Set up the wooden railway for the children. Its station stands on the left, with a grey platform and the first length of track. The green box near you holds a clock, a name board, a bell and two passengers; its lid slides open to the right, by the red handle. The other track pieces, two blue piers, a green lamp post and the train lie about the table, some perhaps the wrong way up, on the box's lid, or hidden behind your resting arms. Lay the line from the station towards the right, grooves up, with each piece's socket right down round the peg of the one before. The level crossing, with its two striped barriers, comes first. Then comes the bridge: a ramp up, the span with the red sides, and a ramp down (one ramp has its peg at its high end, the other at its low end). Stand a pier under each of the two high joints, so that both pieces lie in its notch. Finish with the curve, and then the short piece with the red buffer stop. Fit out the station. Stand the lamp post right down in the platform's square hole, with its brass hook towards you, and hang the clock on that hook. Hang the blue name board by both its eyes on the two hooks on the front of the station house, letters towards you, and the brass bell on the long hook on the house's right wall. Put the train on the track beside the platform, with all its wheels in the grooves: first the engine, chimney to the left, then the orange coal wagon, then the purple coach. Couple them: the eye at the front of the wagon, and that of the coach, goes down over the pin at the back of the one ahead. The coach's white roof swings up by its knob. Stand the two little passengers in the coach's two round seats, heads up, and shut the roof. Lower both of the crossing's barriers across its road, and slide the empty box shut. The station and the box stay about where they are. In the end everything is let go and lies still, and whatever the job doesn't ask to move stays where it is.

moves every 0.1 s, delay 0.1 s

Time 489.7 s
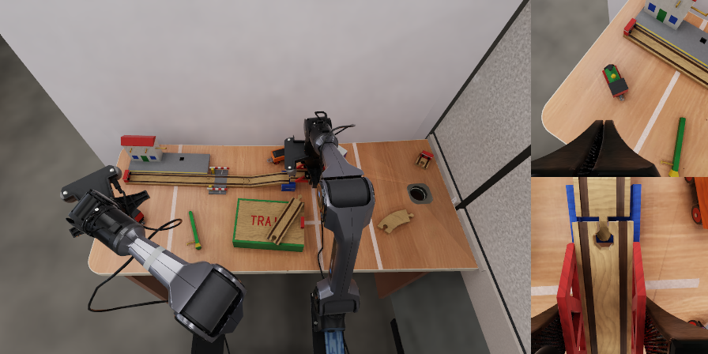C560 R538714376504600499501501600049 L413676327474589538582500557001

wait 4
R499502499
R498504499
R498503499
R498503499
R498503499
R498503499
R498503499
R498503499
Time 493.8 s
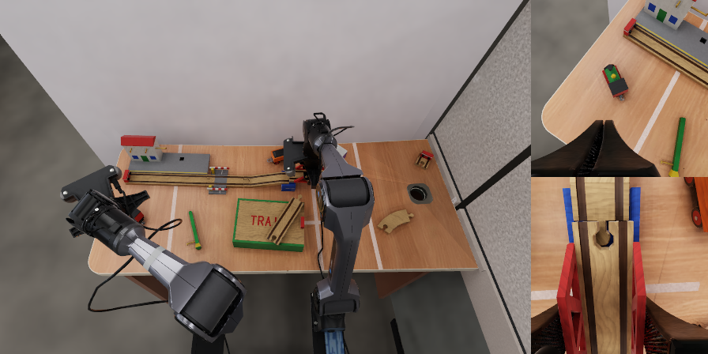C560 R538715376504600500502500600049 L413676327474589538582500557001

R500511498
R500510498
R500510498
R500510498
R500510498
R500510498
R500510498
R500510498
R500510498
R500510498
R500510498
R500510498
R500510498
R500510498
R500505498
R500499498
R501495498
R503491498
R503492499
R502493499
R501494499
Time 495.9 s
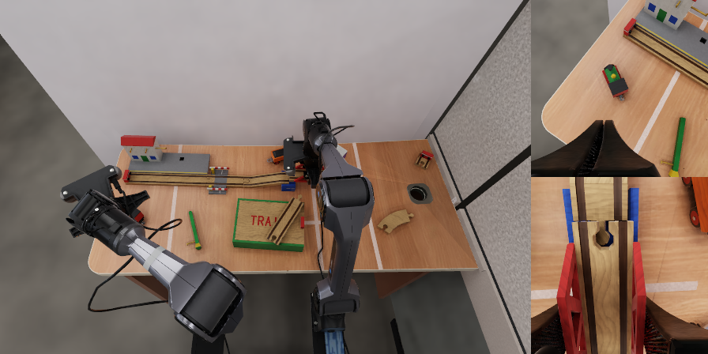C560 R538714376504600500502500600049 L413676327474589538582500557001

R501494499
R501495499
R501495499
R500496499
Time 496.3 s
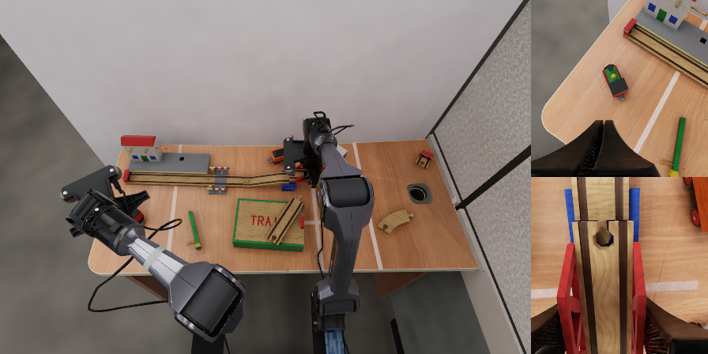C560 R538714376504600500502500600049 L413676327474589538582500557001

R500497500
R500498500
hold
hold
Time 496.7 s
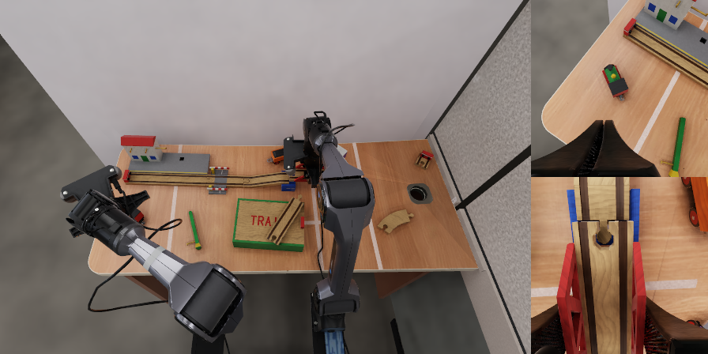C560 R538713376504600500502500600049 L413676327474589538582500557001

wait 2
R500503500
R500505500
R500505500
R500505500
R500505500
R500505500
R500504499
R500504499
R500503500
R500502500
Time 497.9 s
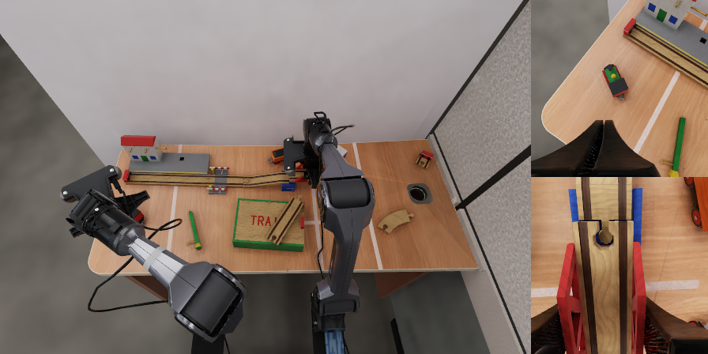C560 R538714375504600500502500600049 L413676327474589538582500557001

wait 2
R500503500
R500505500
R500506500
R500506500
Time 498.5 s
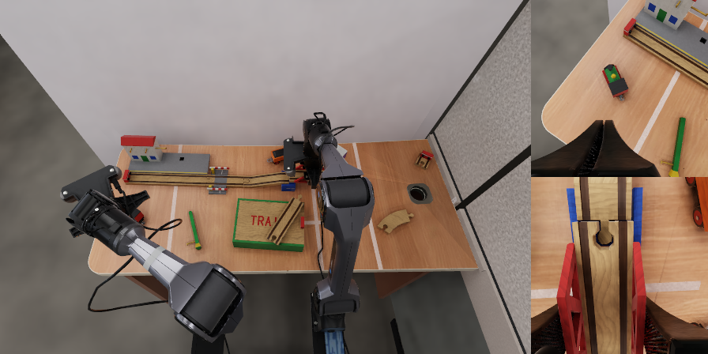C560 R538715376504600500501500600049 L413676327474589538582500557001

R500504500
R500502500
hold
hold
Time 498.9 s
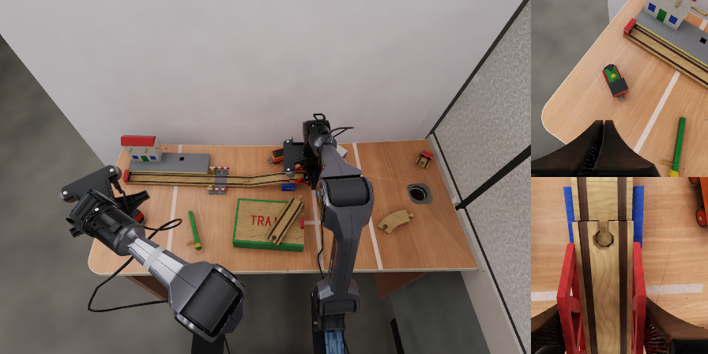C560 R538716376504600500501500600049 L413676327474589538582500557001

hold
R500502500
R501504500
R500506500
R500506500
R501505500
R501503500
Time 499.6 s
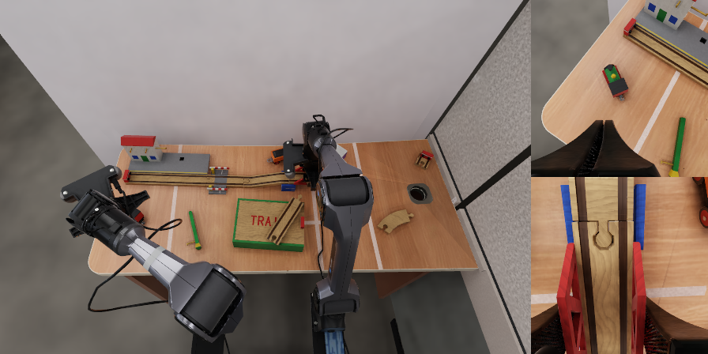C560 R538717376504600500501500600049 L413676327474589538582500557001

hold
hold
R501501500500500500514
R501501500500501500513
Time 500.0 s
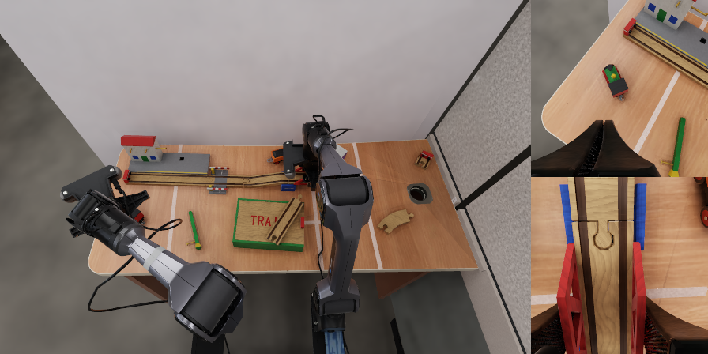C560 R538718376504600500501500600050 L413676327474589538582500557001

R501501500500500500509
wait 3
R499486499501500500500
R498472499502500500500
R498459500504500500500
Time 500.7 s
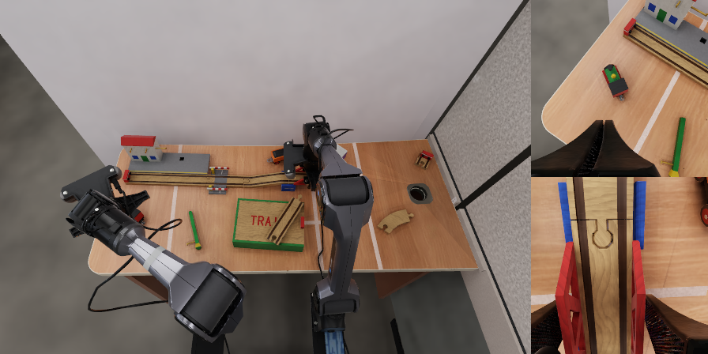C560 R538717376504600500502500600061 L413676327474589538582500557001

R497448501506500501500
R488457485506489498500
R480470469505479495500
R472481452504468492500
